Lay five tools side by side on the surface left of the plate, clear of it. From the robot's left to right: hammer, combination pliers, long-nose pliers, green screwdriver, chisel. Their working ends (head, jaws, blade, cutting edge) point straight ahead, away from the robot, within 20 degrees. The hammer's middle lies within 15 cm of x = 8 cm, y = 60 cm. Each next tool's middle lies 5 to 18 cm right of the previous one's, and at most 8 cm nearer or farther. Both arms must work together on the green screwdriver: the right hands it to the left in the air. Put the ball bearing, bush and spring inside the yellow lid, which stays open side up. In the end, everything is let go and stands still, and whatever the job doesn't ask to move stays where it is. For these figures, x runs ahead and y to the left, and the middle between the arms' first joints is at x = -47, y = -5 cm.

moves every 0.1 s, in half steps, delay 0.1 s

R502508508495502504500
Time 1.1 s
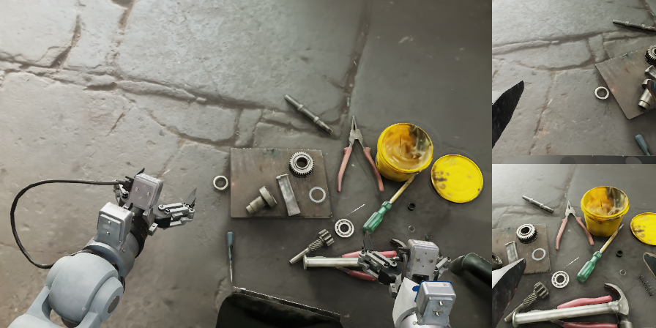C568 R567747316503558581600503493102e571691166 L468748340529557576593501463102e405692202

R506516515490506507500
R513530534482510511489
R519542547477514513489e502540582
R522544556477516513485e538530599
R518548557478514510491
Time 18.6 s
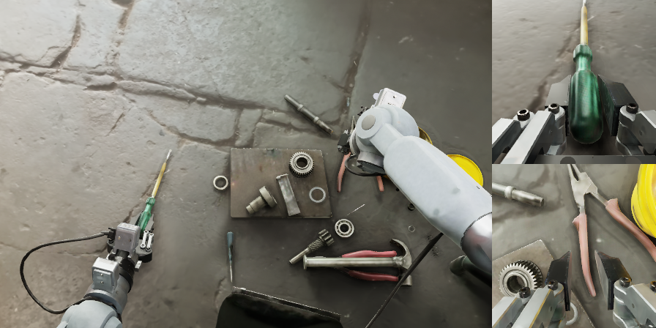C568 R557785368499596529592512463023e585665274 L449799339519550584598500478030e410698213

R508542506 L500500500500500500506
R510536506 L503478489
R506532507 L506456478
R507530504 L521440471498506501500e458470468
R507526502 L532436474498514501500e450468477
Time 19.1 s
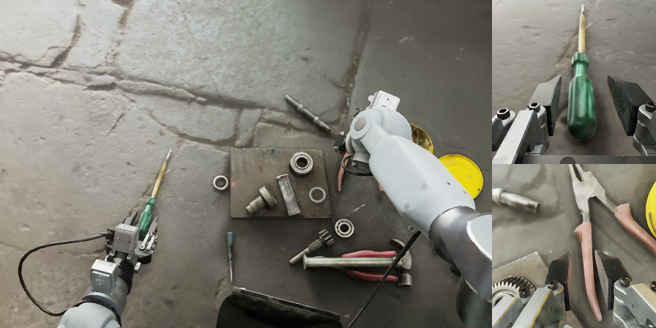C568 R557793371499596529592512463023e574669277 L449794336519551584597501478041e408696211

R508524500 L545438483498518501500
R506522500 L548450485496516499500
R506520500 L547458489498514499500
R504518499 L541464491498514501500
R506512498500502500477 L541470491498514501500
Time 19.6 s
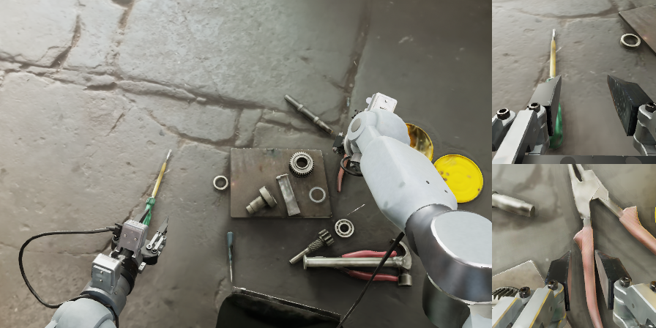C568 R557798373499596529592512463023e565671278 L458782333528553580594501466041e399691208

R505508496500502500477 L542470495498514501500
R503504495500500500486 L542472495498514501500
R501504496500500500490 L543472496500512500500
R501504496500500500490 L544472500500512500500
R501504496500500500490 L546472500499514498500
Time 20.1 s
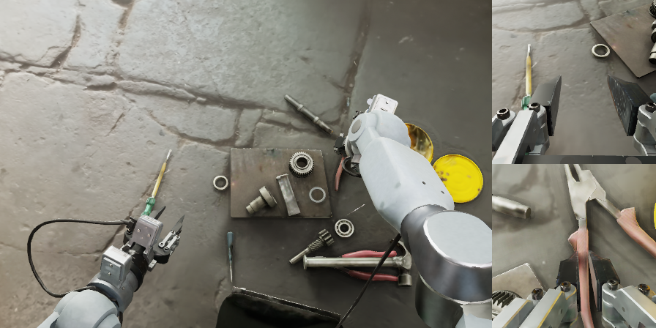C568 R558799373499596529592512463010e565671278 L467776332536555575590501456041e396690210

R489482489 L542472503499514498500
R476462482 L542476501500512500500
R456442483501504502490 L540478501500512500500
R435432491504510505490 L537480500500514500500
R430434486504512505490 L532484504500514500500
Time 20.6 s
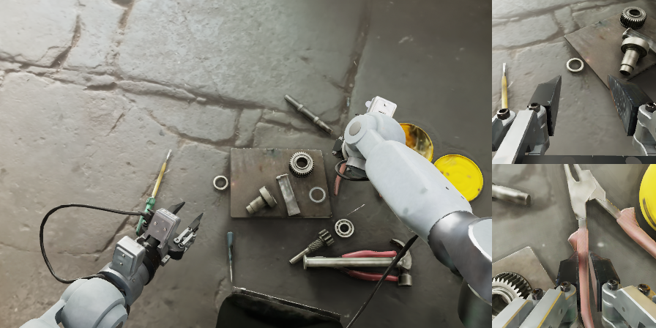C568 R555792368502596528590510458010e576669275 L477770332544555571585500447041e394690213

R436438480501512504490e533486493 L532486504501514498500
R439442482501512504490 L528486503501512498500
R437448482502512501490 L523490502500512500500
R436452480502514501490 L523494500500514500500
R436458478501512502490 L521490502502514499500
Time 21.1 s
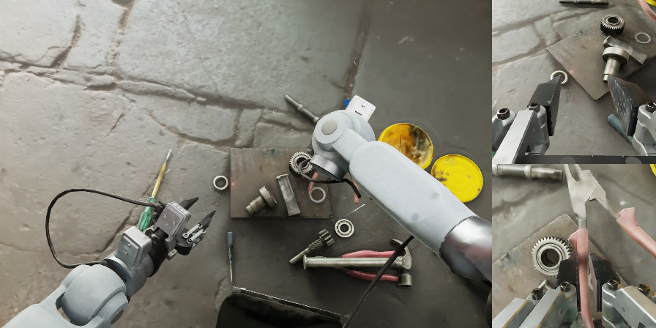C568 R544781362505596528585511448010e583667273 L483768333551555566579499439041e393690218

R435466475501512502490 L517494502502512499500
R430470472502514501490 L517496502502512499500
R428472472501512504490 L516498500502512499500
R428478472501514504490 L517498502501514498500
R435482475501516502490e468526496 L517498502503516497500
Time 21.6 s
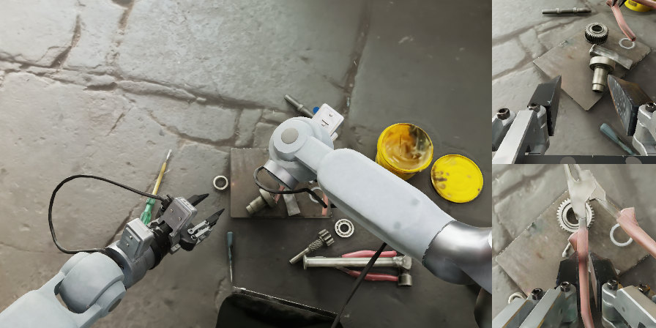C568 R528773355509596527576511436010e580669274 L488766334560553560571499430041e391689223

R447488480501510502490e474522497 L511500503502510499500
R454492484501514502490 L511502503502510499496
R465492487500518500490 L517502502501514498500
R466494489501512502490 L509504504502510499500
R475496492501512502490 L505504503
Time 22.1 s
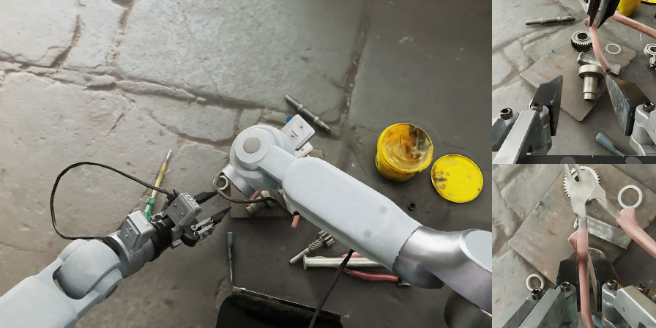C568 R516771350512596526567512427010e573673274 L492765335567550555563500423039e390689228

R482498495500514500490 L505504496
R476496494502512501490 L506502498
R487496497502508499490 L503502497
R489498497500506500490e493492510 L503502497
R485498498501508502490e489490513 L501502498
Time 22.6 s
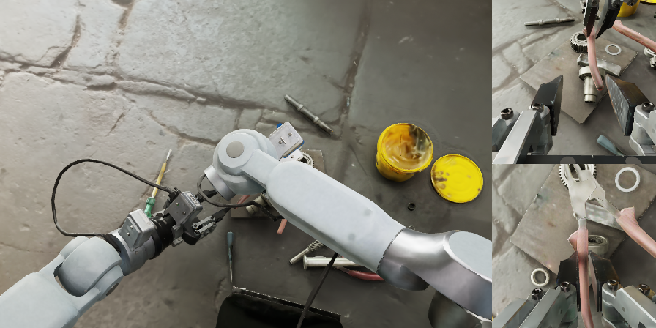C568 R512772347514596525560512421010e569675274 L492765335568550554563500422038e390690229

R488496501502508499490 L501502498
R488496501502508499490
R488496501500506500490
R496498501
hold
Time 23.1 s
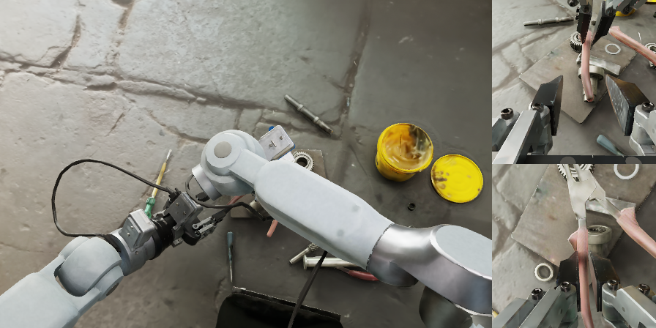C568 R509772346515596524555512418010e566674276 L492765335568550554563500422038e391690229

R501496502
R501496502
R499496502
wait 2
L513510509501502502500
L526520520
L532522524499502502500
L527522524499502504500
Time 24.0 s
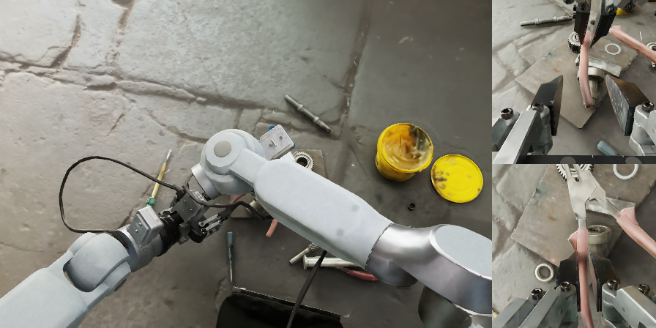C568 R509772346515596524555512417010e566674276 L496768337568551553562501421038e393692231

L520514519
L516512514
L513512511
L511510511
L509506510
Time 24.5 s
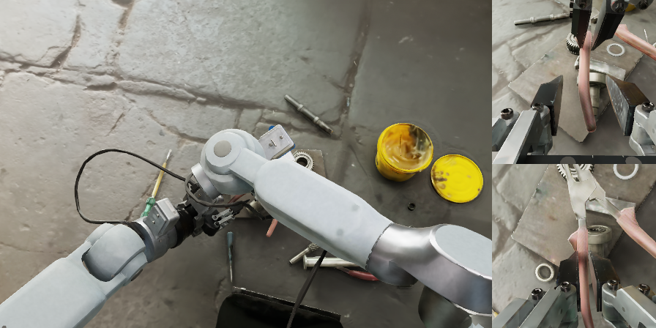C568 R509772346515596524555512417010e566674276 L501772341567552553561501421038e398695236

L509506510
L510506507
L509506510
L507506509
L504502505500500500462
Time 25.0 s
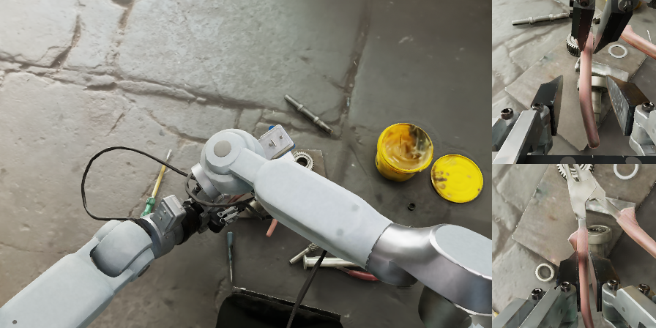C568 R509771346515596524555512417010e566674276 L503773343567552553561501421038e401697237

L502500499500500500462
L500498500500500500474
L499498502500500500489
L499498502500500500489
L499498502502500499489
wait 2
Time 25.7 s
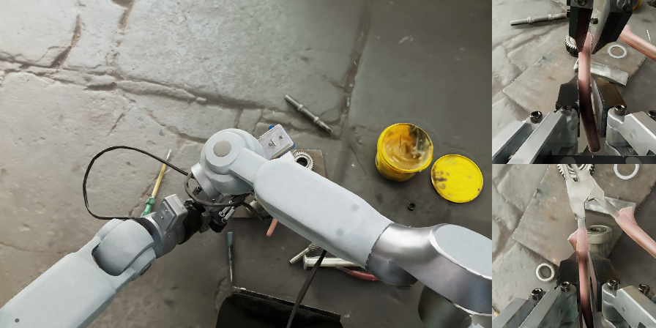C568 R509771347515596524555512417010e566674276 L503774343567552552561501420012e402697238

hold
hold
R502502499500500500520
R502502499500500500520
R502502499500500500517
R502500499500500500505
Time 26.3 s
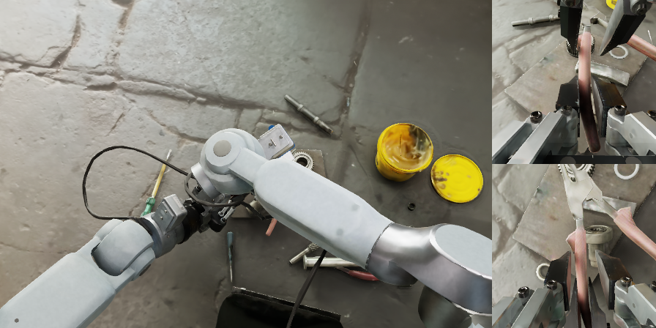C568 R509771347515596524555512417026e566674276 L503774343567552553561502421012e401697238

hold
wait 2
R500490500
R501478498
R516460491500496500500
R532446487500494500500
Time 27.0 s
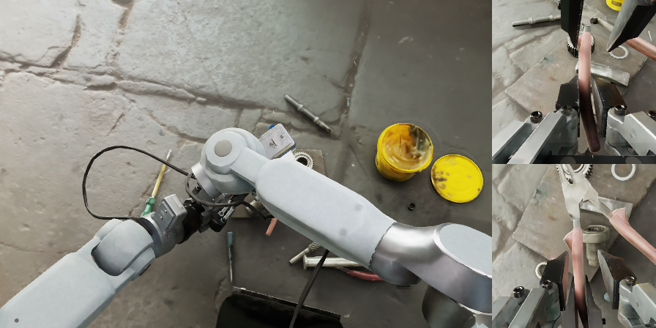C568 R510769345515596524555512417028e569673276 L503774343567552553561502421012e401697238

R550456484498486499500 L482502501500498500490
R557470482495480497500e569462495 L465504501
R565480480495480497500e569460493 L455504502498496501490
R567488486497478497500 L443506505498492501490
R568496483497476497500 L433506504500490500490
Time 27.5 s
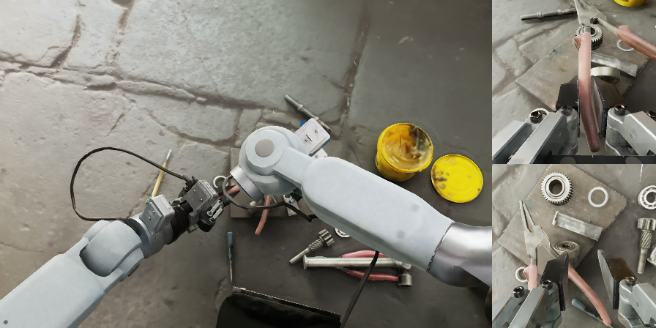C568 R524761341514597522566508425028e584666274 L496774344566552554562502422012e398695236

R567502481495478497500 L427506506502490499490
R567506481495480497500 L424508504500490500490
R568508483495478497500 L422512505500488500490
R570510483495478497500 L424514504500490500490
R570510485495480497500 L424514504500490500490
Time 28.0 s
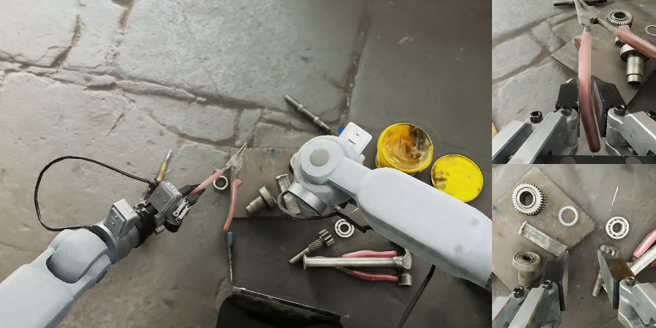C568 R541763336511597520580503440028e598660267 L479776345562551560569502428012e393692232

R569514485495480497500 L422514505500490500490
R569514485497478497500 L424514504498488501490
R570516485497478497500 L424518502498488501490
R570518483495480497500 L424516504500490500490
R569520485495480497500 L424518504500490500490
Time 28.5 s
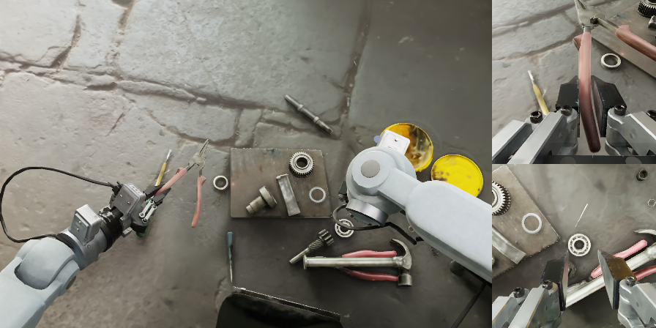C568 R557766332509598518590500456028e608655260 L460779346556551565575501434012e389688229

R573520486495480497500 L422520505500490500490
R575522485495480497500e526490468 L424522502499490498490
R573522488495480497500e523490471 L422524503498488501490
R570526485496480499500 L424526504498488501490
R572528484496480499500 L427526506500490500490
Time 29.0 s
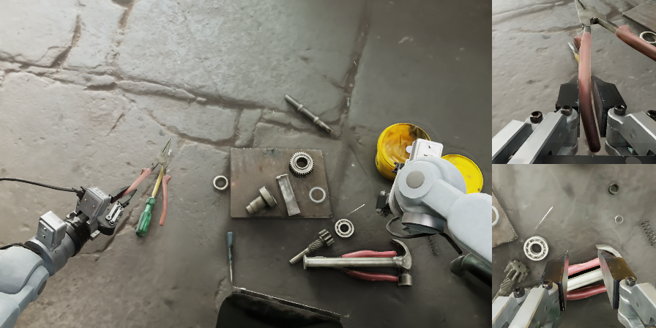C568 R574772329506598516597498475028e615652253 L442784347551550570581501441012e387687227

R572524484495482497500 L429528505500490500490
R569524487495478497500 L431530507500486500490
R561524489495474497500e507466510 L440528508500486500490
R549518490497482497500e503464520 L458522505500490500490
R544512494497480497500 L467520507499490498490
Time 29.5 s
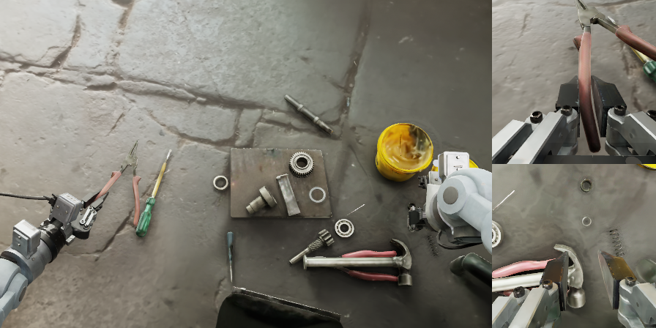C568 R588778325504599513600497495028e618647251 L427791348544550574586501449012e389688228

R534512497498478499500 L473520507499490498490
R532512495497482497500 L476520504500490500490
R526512497497482497505e490470530 L481516505500494500490
R520510499498482499505e488464539 L487514506
R525506501497482497500 L490514507500496500490
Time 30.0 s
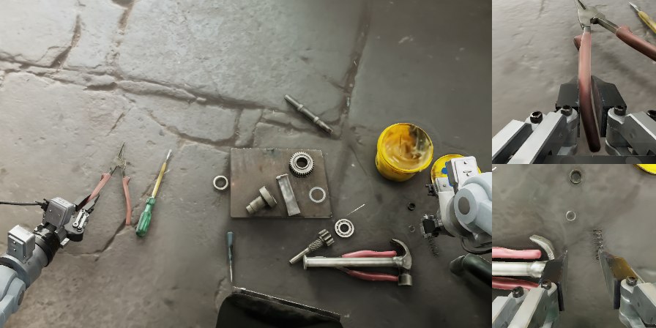C568 R594781324501599512599497513031e617642255 L421795348540550577589500454012e391690229

R527506501497486497500 L493512504
R517508502498488499500 L497514503
R515508500500490500500e485480527 L497514503
R515510500500490500500e482476532 L499514502
R517504502499492496500 L501510502
